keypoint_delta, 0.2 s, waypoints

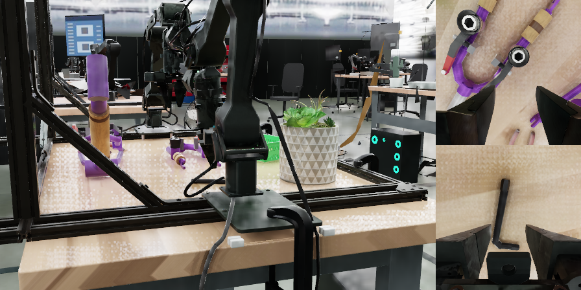R -13 216 1023, 7 99 9, -10 -8 99, 39. L -122 108 1281, 0 100 0, -64 0 -77, 35. Camera 269, 0 17 98, 100 0 0

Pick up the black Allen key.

R501501499495500488499502498 L500498500502500493498500507
